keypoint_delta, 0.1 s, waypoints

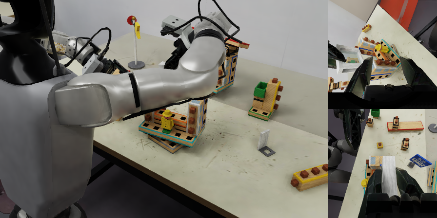R 14 334 702, -59 74 32, 44 -3 90, 21. L -95 381 654, 76 51 -41, -64 71 -29, 49. Camera 541, 0 55 83, 100 0 0

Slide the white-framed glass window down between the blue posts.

R499498501510499519490500481 L499500499498503500503495501
